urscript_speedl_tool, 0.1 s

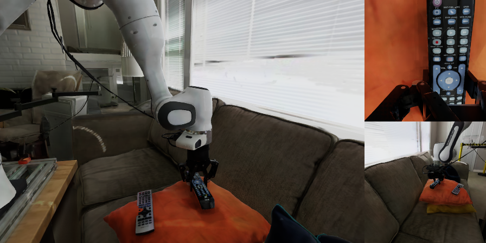R 62 406 593, 3 100 -3, 98 -2 21, 50. Camera 622, 0 27 96, 100 -2 0

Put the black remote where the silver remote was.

speedl(in_tool([0.000, 0.000, 0.000, 0.00, 0.00, 0.00]), a=5)
rq_move(226)
